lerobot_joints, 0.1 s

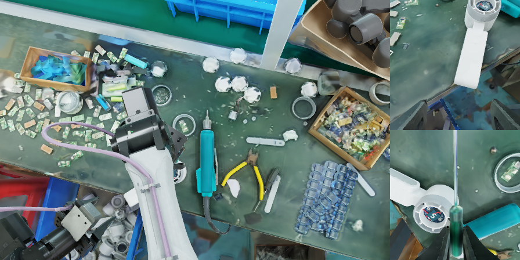R joints 30 120 103 -72 0 -39, 353 60 110, 0 0 -100, 93 -37 0, 11. L joints 52 69 28 -45 49 83, 202 189 88, 63 -43 -65, -56 -83 0, 55. Camera 295 -79 850, 17 12 -98, 19 -98 -9
{"right_j1.pos": 29.5, "right_j2.pos": 120.5, "right_j3.pos": 102.9, "right_j4.pos": -72.5, "right_j5.pos": 0.1, "right_j6.pos": -38.8, "right_grip.pos": 12, "left_j1.pos": 51.6, "left_j2.pos": 68.7, "left_j3.pos": 28.0, "left_j4.pos": -44.6, "left_j5.pos": 49.3, "left_j6.pos": 83.5, "left_grip.pos": 61}

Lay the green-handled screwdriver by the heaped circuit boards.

{"right_j1.pos": 34.4, "right_j2.pos": 123.3, "right_j3.pos": 107.7, "right_j4.pos": -74.4, "right_j5.pos": -0.1, "right_j6.pos": -42.8, "right_grip.pos": 0, "left_j1.pos": 51.6, "left_j2.pos": 68.7, "left_j3.pos": 28.0, "left_j4.pos": -44.6, "left_j5.pos": 49.3, "left_j6.pos": 83.5, "left_grip.pos": 63}
